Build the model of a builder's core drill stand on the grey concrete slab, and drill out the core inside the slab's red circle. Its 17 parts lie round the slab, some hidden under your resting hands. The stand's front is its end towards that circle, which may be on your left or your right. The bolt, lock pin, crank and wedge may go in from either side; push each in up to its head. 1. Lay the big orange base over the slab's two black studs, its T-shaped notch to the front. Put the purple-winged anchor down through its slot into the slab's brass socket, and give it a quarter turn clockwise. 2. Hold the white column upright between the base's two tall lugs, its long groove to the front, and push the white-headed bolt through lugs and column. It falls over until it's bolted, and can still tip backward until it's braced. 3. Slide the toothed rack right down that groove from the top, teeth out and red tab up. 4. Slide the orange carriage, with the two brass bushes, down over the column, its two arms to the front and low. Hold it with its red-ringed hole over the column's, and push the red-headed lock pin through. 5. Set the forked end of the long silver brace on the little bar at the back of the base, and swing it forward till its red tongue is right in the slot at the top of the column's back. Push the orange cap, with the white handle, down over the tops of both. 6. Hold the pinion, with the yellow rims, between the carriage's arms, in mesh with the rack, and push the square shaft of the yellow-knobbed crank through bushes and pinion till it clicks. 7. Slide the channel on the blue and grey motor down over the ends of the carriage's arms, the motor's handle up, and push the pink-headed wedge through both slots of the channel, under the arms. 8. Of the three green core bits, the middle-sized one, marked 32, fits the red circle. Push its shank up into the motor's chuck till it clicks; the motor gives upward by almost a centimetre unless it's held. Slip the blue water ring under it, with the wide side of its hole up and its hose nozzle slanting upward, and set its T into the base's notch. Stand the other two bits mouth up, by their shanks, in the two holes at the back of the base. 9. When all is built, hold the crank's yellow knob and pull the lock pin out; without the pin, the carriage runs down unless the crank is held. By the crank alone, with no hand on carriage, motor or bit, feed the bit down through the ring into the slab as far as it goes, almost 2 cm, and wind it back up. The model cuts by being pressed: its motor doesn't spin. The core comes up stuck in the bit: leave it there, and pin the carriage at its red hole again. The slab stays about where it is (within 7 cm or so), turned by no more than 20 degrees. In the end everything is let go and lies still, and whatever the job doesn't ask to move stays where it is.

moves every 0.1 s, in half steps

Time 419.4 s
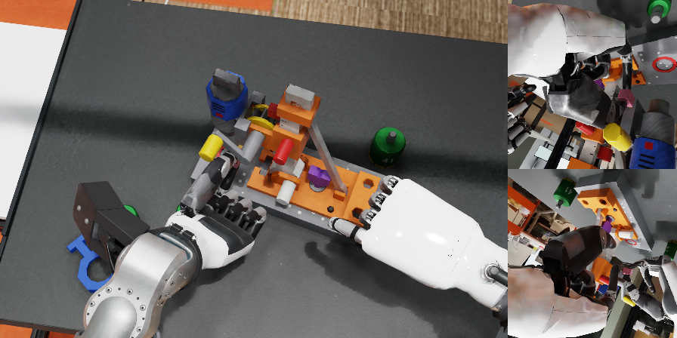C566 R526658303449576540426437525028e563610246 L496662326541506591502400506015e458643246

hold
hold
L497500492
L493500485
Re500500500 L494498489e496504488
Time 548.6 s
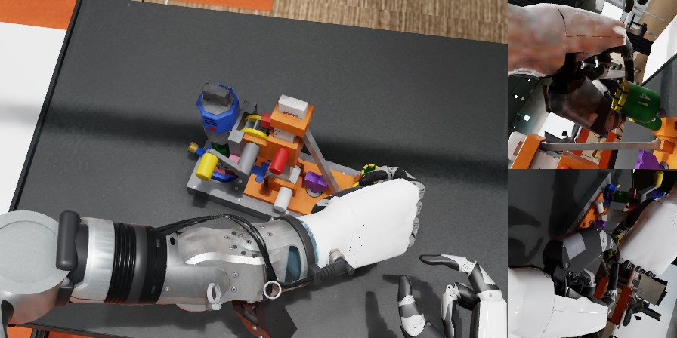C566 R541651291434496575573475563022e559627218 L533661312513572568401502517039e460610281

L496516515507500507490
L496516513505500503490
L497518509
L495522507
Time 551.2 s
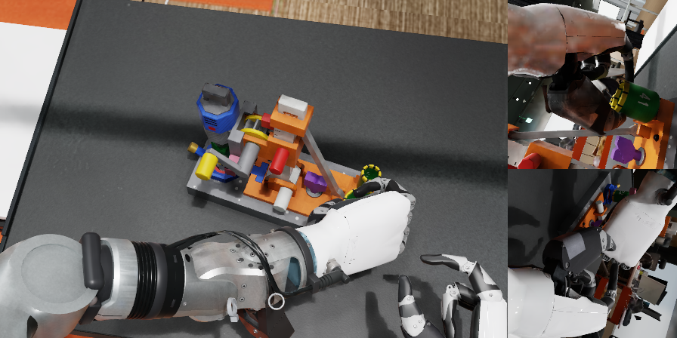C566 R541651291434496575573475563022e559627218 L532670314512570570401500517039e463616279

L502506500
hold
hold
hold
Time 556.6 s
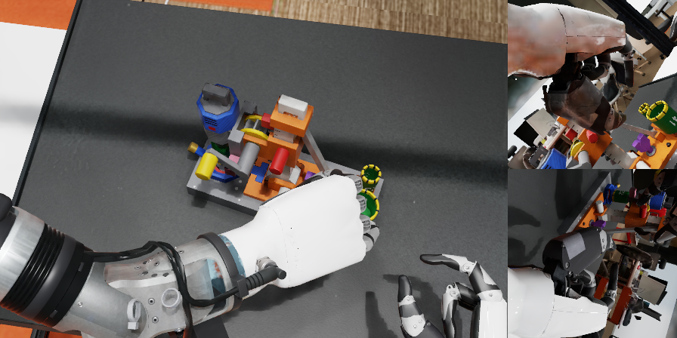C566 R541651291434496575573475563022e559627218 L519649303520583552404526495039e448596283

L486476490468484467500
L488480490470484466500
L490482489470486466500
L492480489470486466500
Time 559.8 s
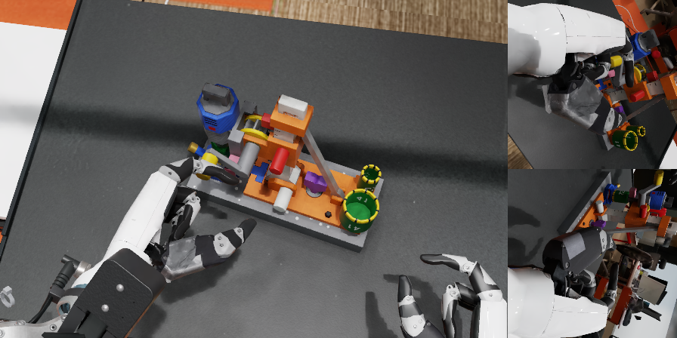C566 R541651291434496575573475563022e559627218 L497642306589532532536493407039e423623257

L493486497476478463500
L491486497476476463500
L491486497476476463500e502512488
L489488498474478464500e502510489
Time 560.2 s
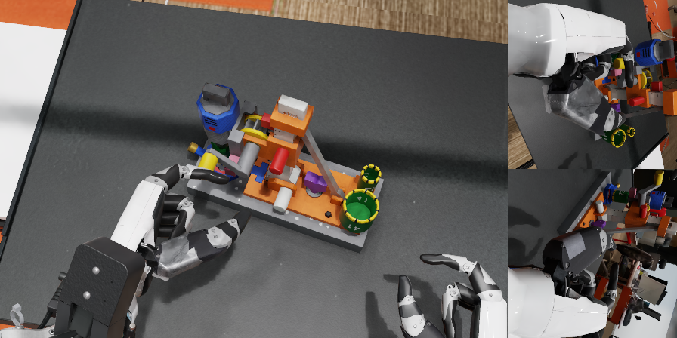C566 R541651291434496575573475563023e559627218 L495641307589520542546472416039e424626254

L491490495474478464500
L491494493474478464500
L491488497476476463500
L489490498476476463500
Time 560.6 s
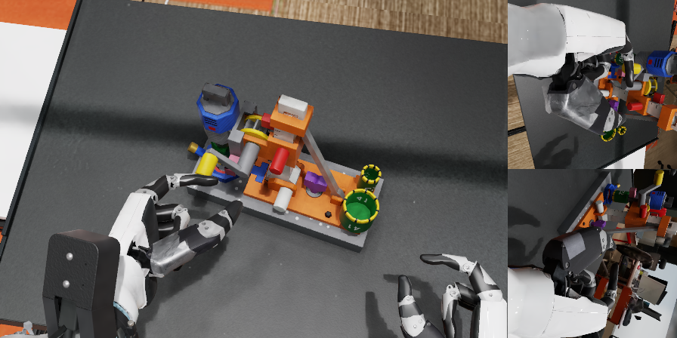C566 R541651291434496575573475563023e559627218 L493641307584511553551451429039e425629252

L489490498476476463500
L487494496476478463500
L487494496476478463500
L487494496476476463500
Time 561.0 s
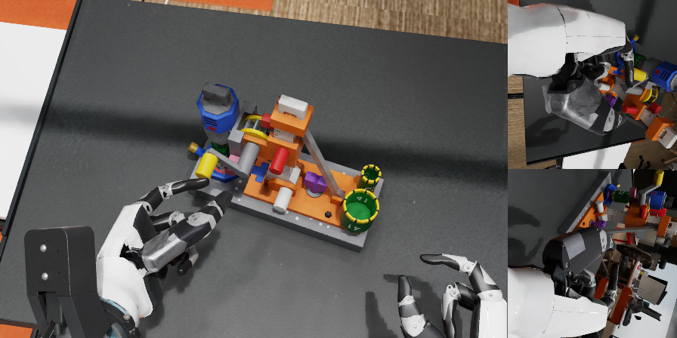C566 R541651291434496575573475563023e559627218 L491641308577504564549432445039e427632249

L489494496476476463500
L489496494478476463500
L489498492478476463500
L488500490478476463500
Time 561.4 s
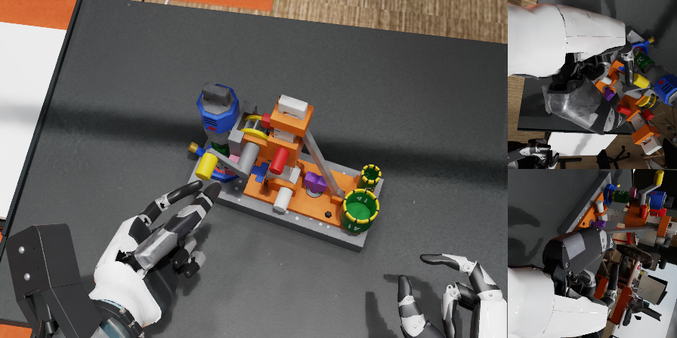C566 R541651291434496575573475563023e559627218 L489641308567499575541417462039e431636246

L488498490478476463500
L488500490480476463500
L490500487480476463500
L489502486480476463500
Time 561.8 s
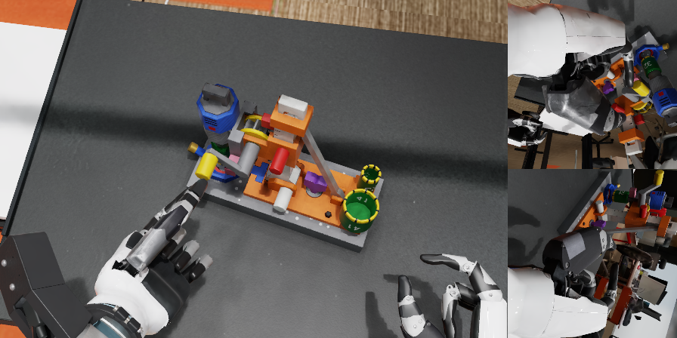C566 R541651291434496575573475563023e559627218 L487642308554497584528406479039e435640242

L491500483480476463500
L494506487480474463500
L495510493478474465500
L498510500486482476500
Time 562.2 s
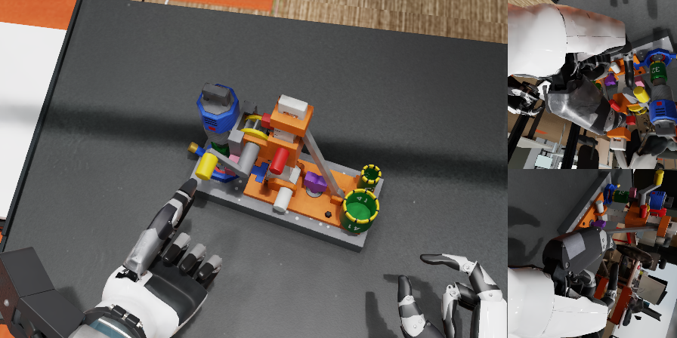C566 R541651291434496575573475563023e559627218 L485643308539498592510401493039e441642239

L501510504492492489500
L507508505497498494500
L511506504499500494500
L511508502499500494500
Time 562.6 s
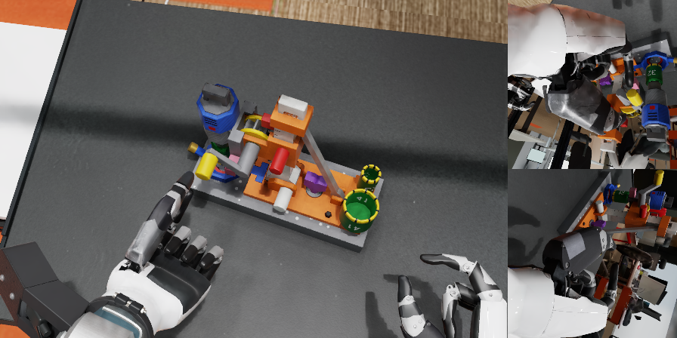C566 R541651291434496575573475563023e559627218 L485645310536499593509400496039e443643240

L510504498
L509500494
L509498492
L509496490
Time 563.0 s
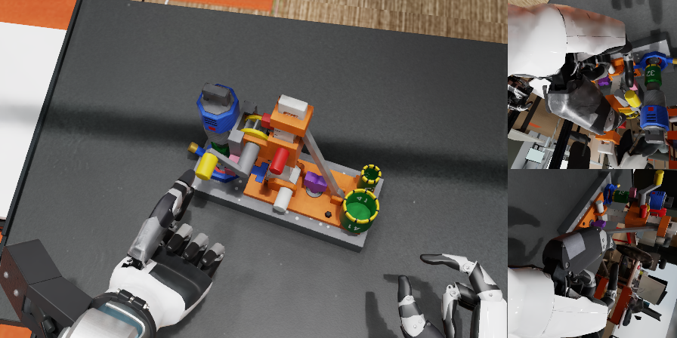C566 R541651291434496575573475563023e559627218 L485646311535499593509400496039e443643240

L509496490
L509496490
L505498495
L502498498
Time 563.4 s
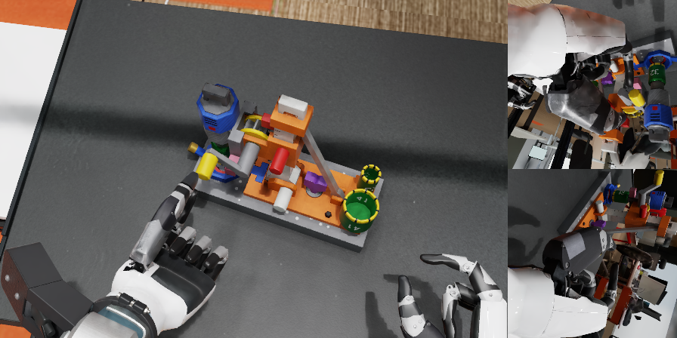C566 R541651291434496575573475563023e559627218 L486645310536499593507400496039e443643240

L502500498
hold
hold
R492492511504498485500
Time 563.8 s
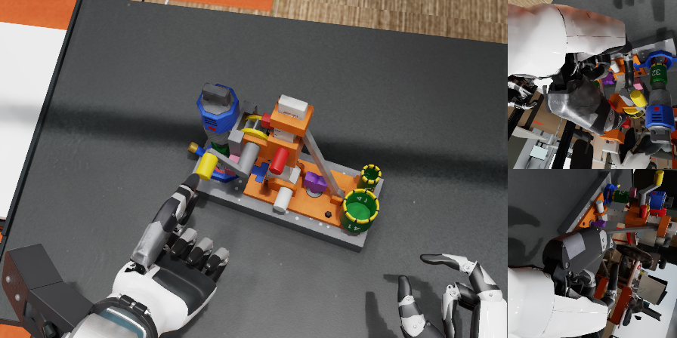C566 R541651291434497575573475563023e559627218 L486645309537499593507400496039e443643240

R483484521509494470500
R476480524514490459509
R471484523515490457509
R471488521515492455506
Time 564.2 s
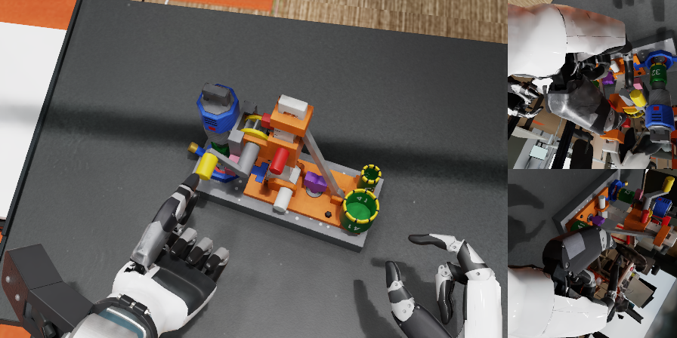C566 R538649295431507572562456564027e561625220 L486645310537499593507400496039e443643240

R471488521517492455500
R471486521517492455500
R473486521517492455500
R473486521517492455500
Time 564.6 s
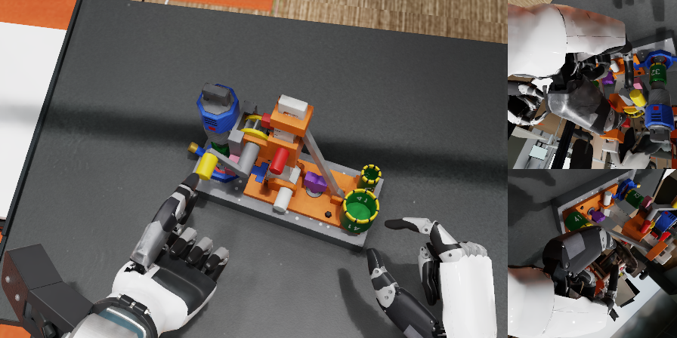C566 R533647298430520569544436563027e562623222 L486645310536499593507400496039e443643240

R473486521519492456500
R473484521519494456500
R473484523519494456500
R473482523521494456500
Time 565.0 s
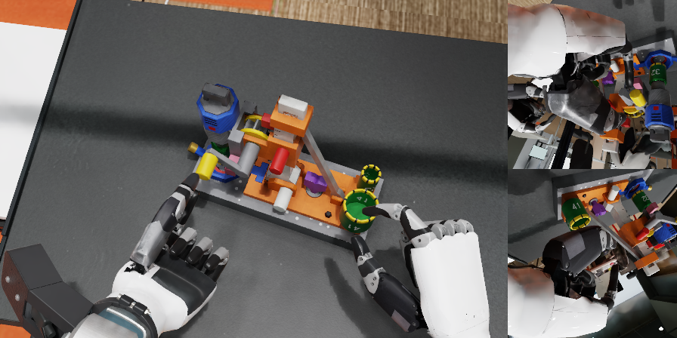C566 R528646301434531568522422558027e563622224 L486645310536499593507400496039e443643240

R473484523521492456500
R475484522519494454500
R475484522519494454500
R474482525519494456500
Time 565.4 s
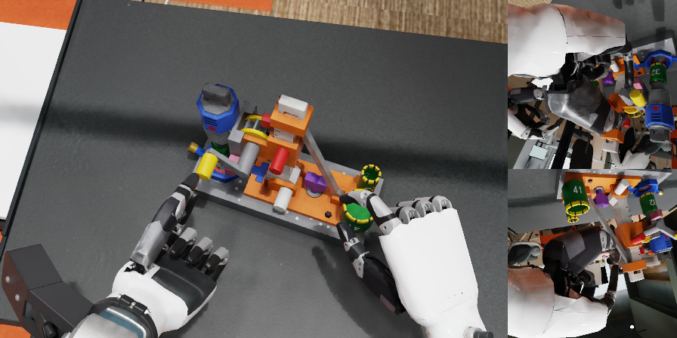C566 R523645304440542568498414551027e564620227 L486645310536499593507400496039e443643240

R474480525521494456500
R476482524521496456500
R476482524521496456500
R474484525521496456500
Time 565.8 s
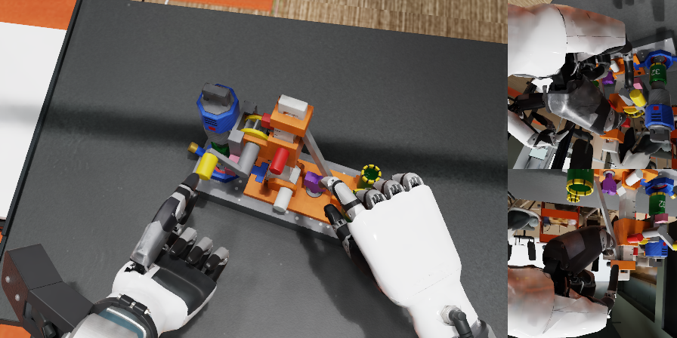C566 R519643308449549571473413541027e565619229 L486645310536499593507400496039e443643240

R474484525521494456500
R474486525521496456500
R472486525521496456500
R472492527520496460500
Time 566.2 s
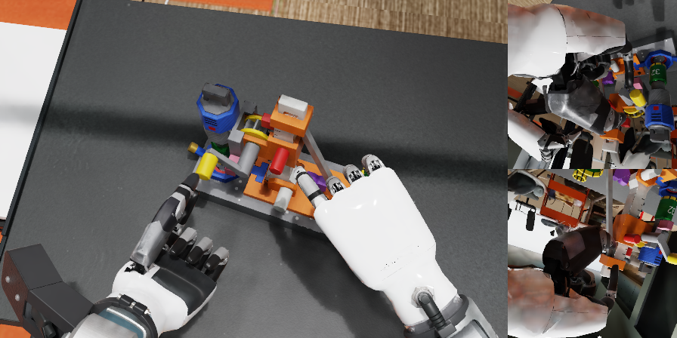C566 R515643311460554574449420531027e564619233 L486645310536499593507400496039e443643240

R476494526517496469500
R480498524514498475500
R489498520510500484500
R493498517507500491500
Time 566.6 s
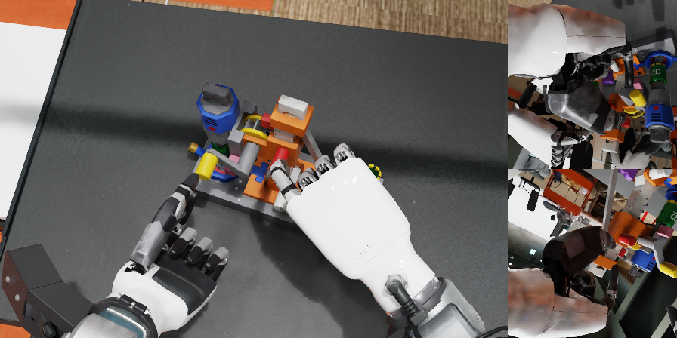C566 R512645314466555576438426526027e563620236 L486645310536499593507400496039e443643240

R495498517506500497500
R495498517506500499500
R492498515506500499500
R492498515506498499500
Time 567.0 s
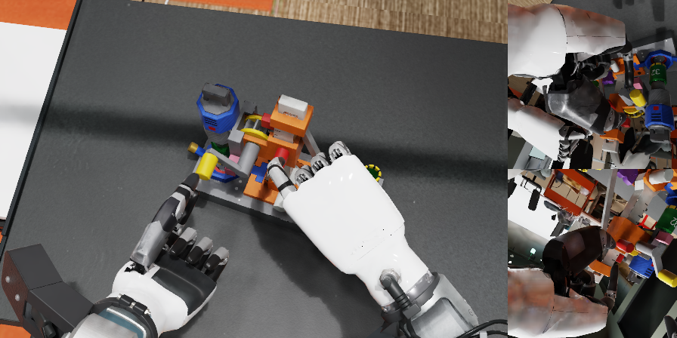C566 R511647316468556577437427526027e562621237 L486645310536499593507400496039e443643240

R492492511506498499500
R495488509
R495484507
R495484507
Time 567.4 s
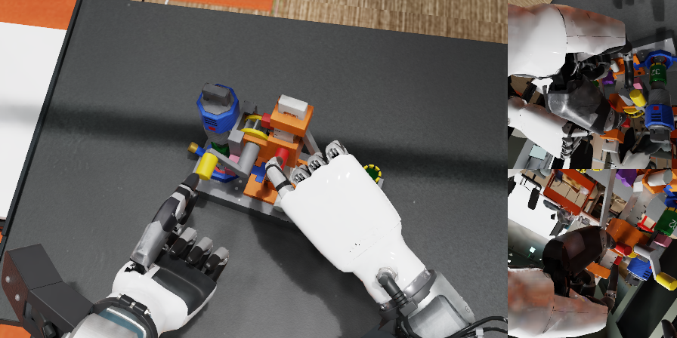C566 R511648317468556577436428526027e561621238 L486645310536499593507400496039e443643240

R495484507
R495482507507500503500
R497484505
R499488504
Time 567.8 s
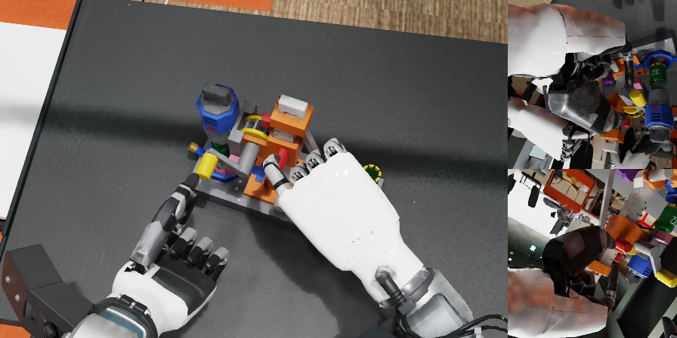C566 R510647317467554577437427525027e561621238 L486645310536499593507400496038e443643240

R501492504
R500496502
hold
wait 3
L504508512500500498500
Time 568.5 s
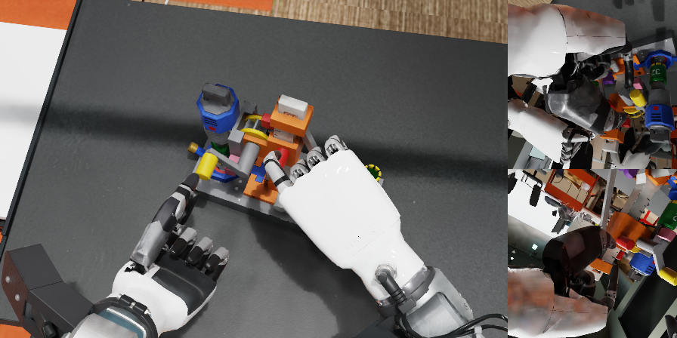C566 R510646317467553578437426524028e561621238 L486645310536498593507400496038e443643240

L507516519
L507516517
L507512517
L509508517
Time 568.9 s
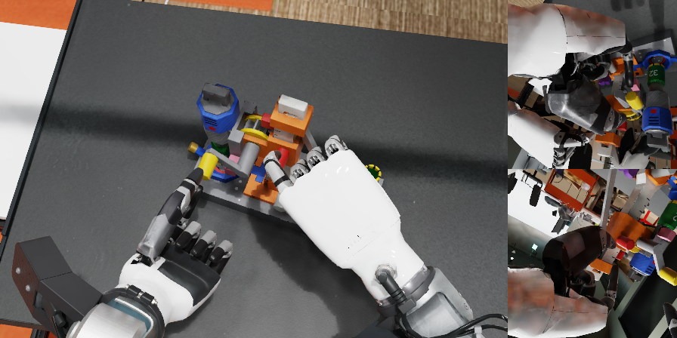C566 R510646317467553578437426524028e561621238 L487648313536499593507400496038e444643241

L507506515
L506506513
L506506513
L507506515
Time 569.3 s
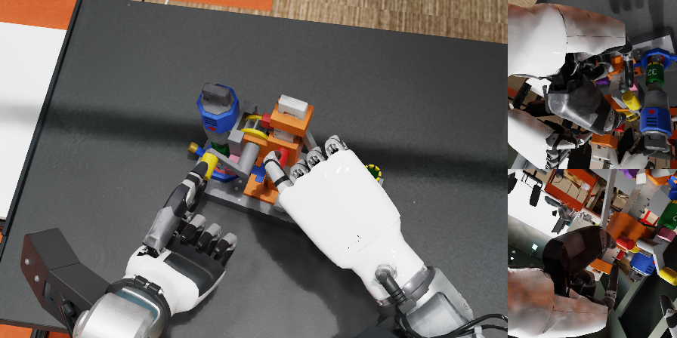C566 R510646317467553578437426524028e561621238 L488649315536499593506400496038e445643242

L506504511
L506502509
L505500507
L503498506
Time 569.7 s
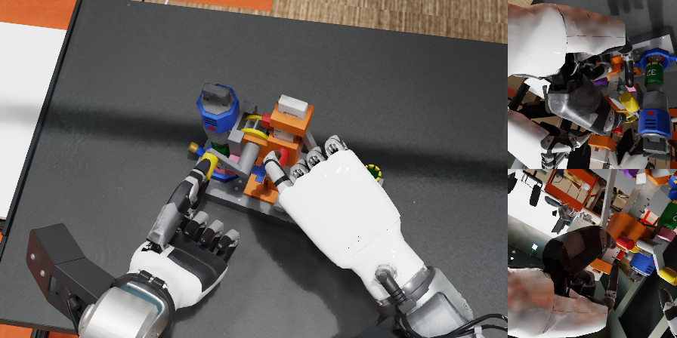C566 R510646317467553578437426524028e561622238 L488651316536499593507400496038e445643243

L503496504
L503496506500502498485
L504496510500502498485
L503496508500502498474
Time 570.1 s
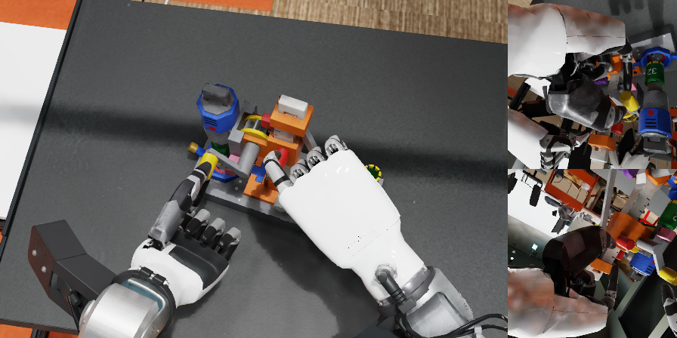C566 R510646317467553578437426524028e561622238 L489650316536499593506400497019e445643243

L503496506500500498482
L503496504500500498492
L501496504500500500492
L500496502500500500492
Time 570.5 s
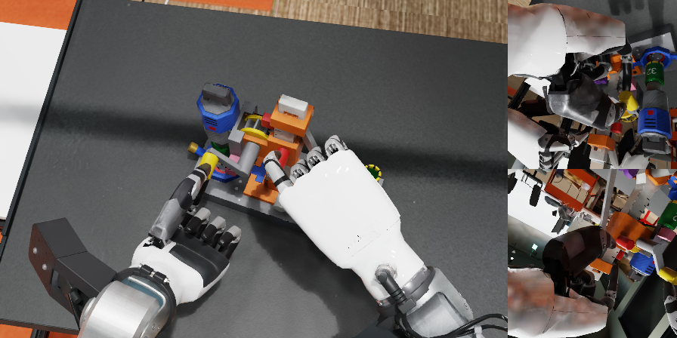C566 R510646317467553578437426524028e561622238 L489651317536500593506400497015e445643244

L500496502
L500496502
L500496502
hold
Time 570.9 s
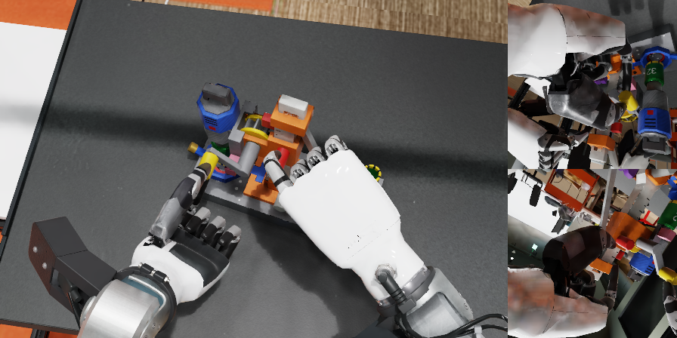C566 R510646317467553578437426524028e561622239 L489650317536500593506400497015e445643244

R497512507
R496520511
R496526513
R497528509
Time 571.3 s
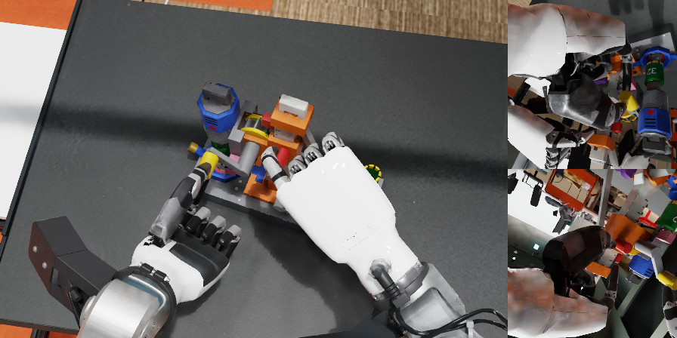C566 R510648319467552579438425524028e559623240 L489650317536500593506400497015e445643244

R497524509
R497522507
R497520505
R496516503
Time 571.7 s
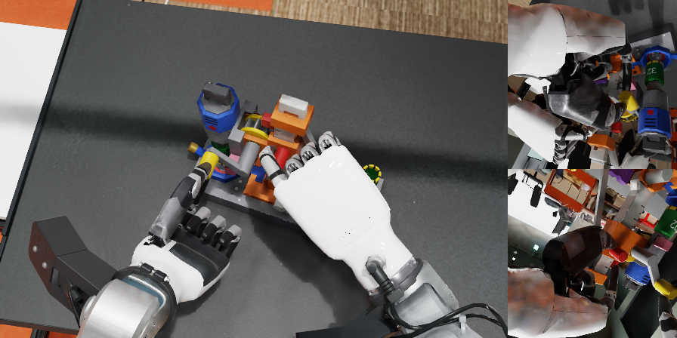C566 R509650321468552579438425524028e557625242 L489650317536500593506400497015e445643244

R496514503
R496510501
R496508499
R496508501498498498485
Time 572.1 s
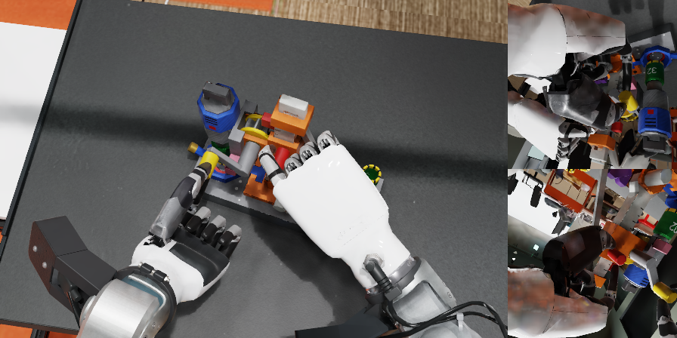C566 R509651322468553579438426524028e557625242 L489650317537500593506400497015e445643244

R494510503498498498485
R496508501498498498476
R498508498498498498482
R498506498500498500491
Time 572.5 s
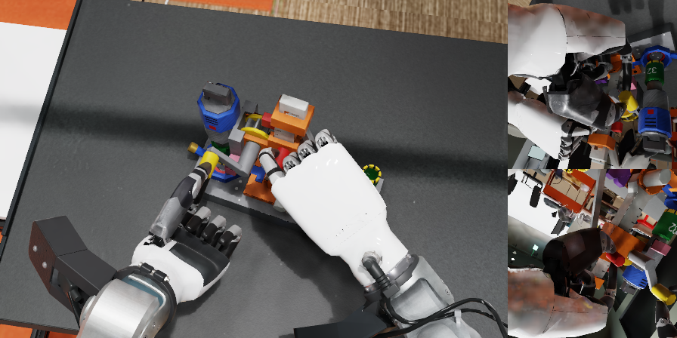C566 R509652322468553579438426524014e556625243 L489650317537500593506400497015e445643244

R498506498500498500491
R497506496498498498491
R500504498
R498504498
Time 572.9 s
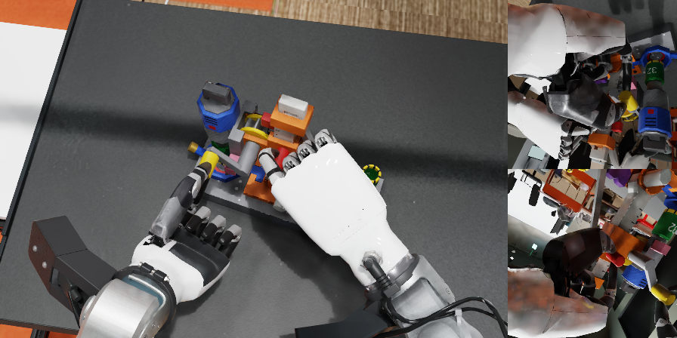C566 R509652322467553578437426524014e556625243 L489650317537500593506400497015e445643244

R498504498
R498504498
R498504498
R500504498
R500504498
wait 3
R497502492
R496502487
R492500479
R490500475
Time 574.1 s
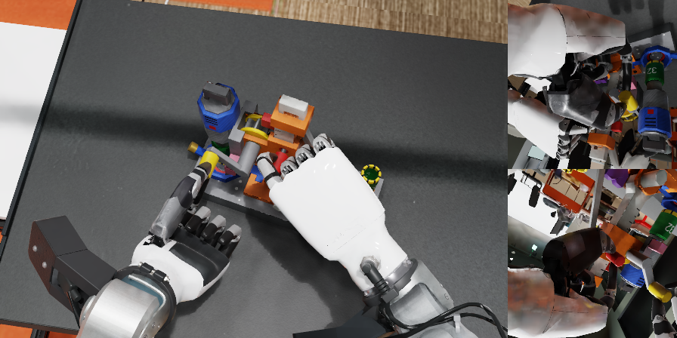C566 R508652320468553578437426524014e557625242 L489650317537500593506400497015e445643244

R489500471
R489500469
R489500469
R490500473
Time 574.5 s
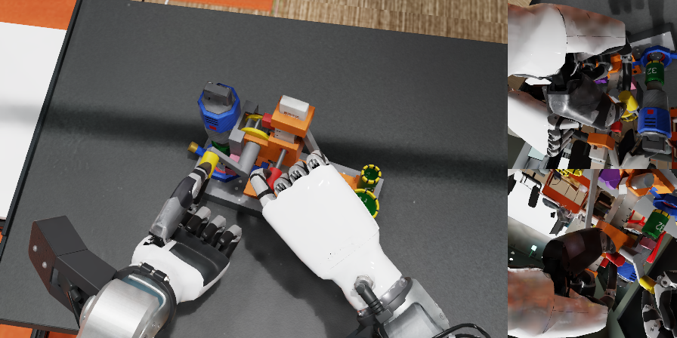C566 R506652316467554578437426524014e558625239 L489650317537500593506400497015e445643244

R490498477
R493498481
R498492486
R500490488506502501491
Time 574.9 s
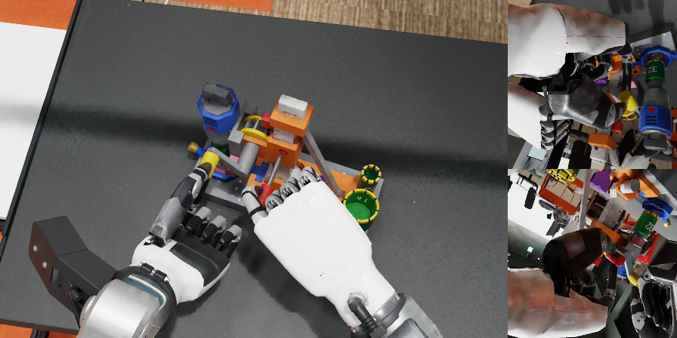C566 R504653312466555576437427525014e558626237 L489650317537500593506400497015e446643244

R500490490506502501491
R501490496
R502488500
R504490501
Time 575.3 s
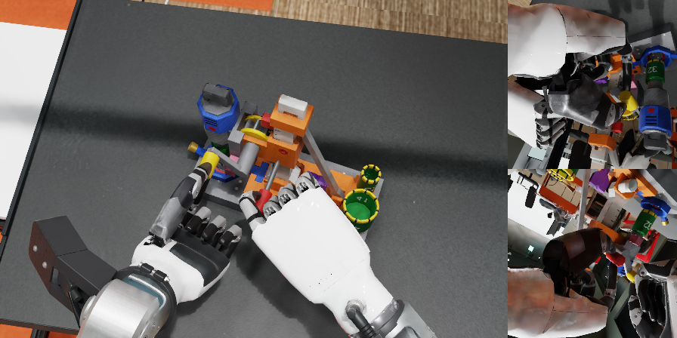C566 R504653311466555577437427524014e558626236 L489650317537500593506400497015e446643244

R504490501
R505492503
R505492503
R505494503
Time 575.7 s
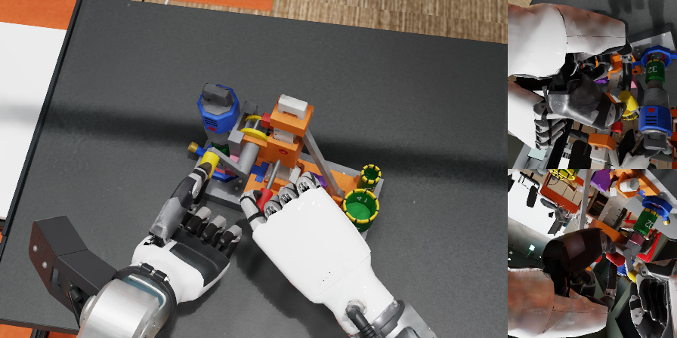C566 R504653311467554577437426524014e559626236 L489650317537500593506400497015e446643244

R502494502
R500494502
R500496502
hold
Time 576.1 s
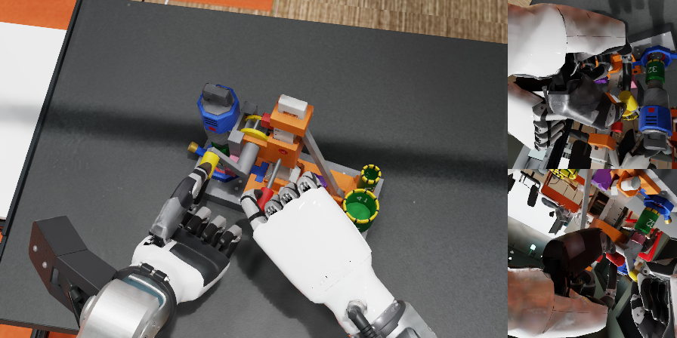C566 R504652311467553578437426524013e559626236 L489650317537500593506400497015e445643244

hold
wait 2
L494510503
L488522504498500498492
L488530504497500494492
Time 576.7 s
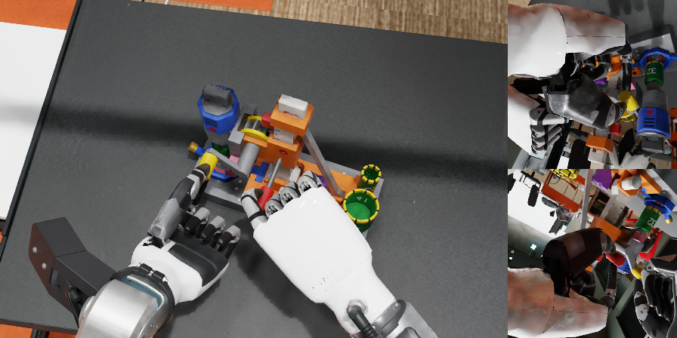C566 R504652311467553578437426524013e559626236 L489652317536499593505400497015e445643243

L490532504497500492492
L492534503497500492492
L494534503497500494492
L498534502497500494492e511506478
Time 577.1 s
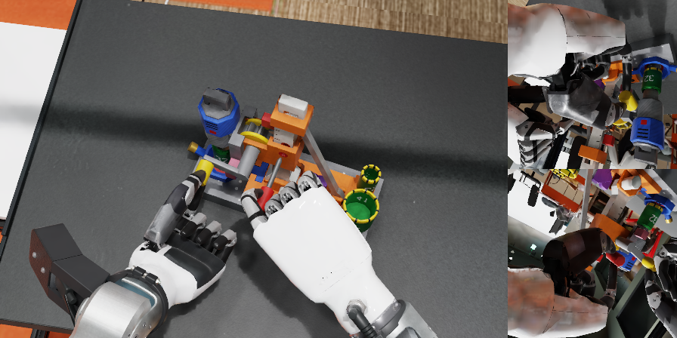C566 R504652311467553578437426524013e559626236 L487658318536499593501400499015e444643241

L502534500497500492492e516508477
L502534500497500492492
L504530499
L508532497497502494492
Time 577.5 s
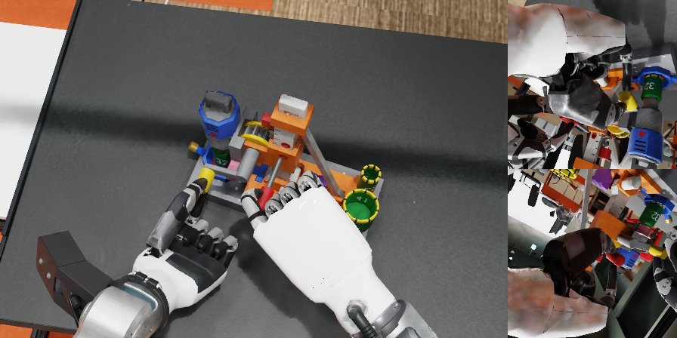C566 R504652311467553578437426524013e559626236 L488663318536499593498400500015e446644238

L510534496497500492492e521504482
L511532494494500491492e527506481
L511530494497500492492
L515522495
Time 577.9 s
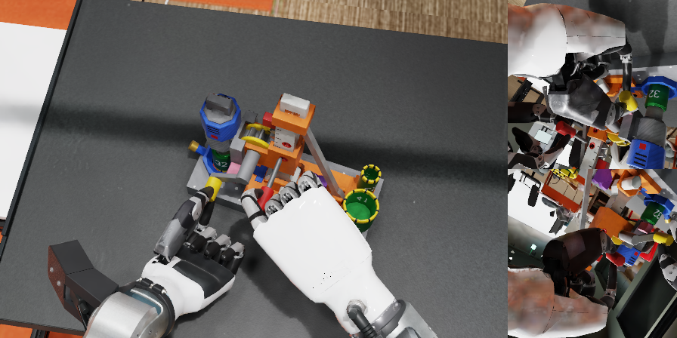C566 R504652311467553578437426524013e559626236 L489668317536499593493400502015e449644236

L519522493497502496492
L520520489495500495492
L522520488495500493492e528502485
L524520488495500493492e532502485
